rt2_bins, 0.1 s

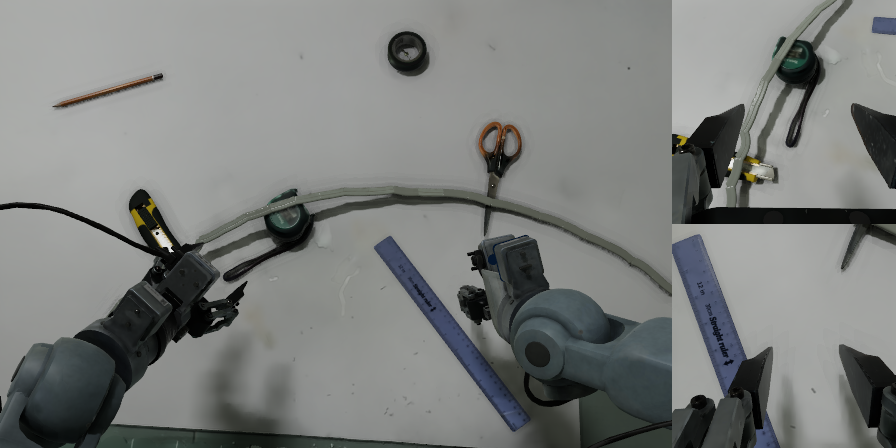R 342 -195 55, 39 4 -92, 15 -99 2, 46. L 388 138 159, 53 -45 -72, -74 -66 -13, 70. Camera 113 34 1198, 28 -4 -96, -14 -99 0

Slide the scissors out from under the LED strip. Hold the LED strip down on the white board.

0 144 121 128 127 123 116 137 138 111 120 134 130 115 108
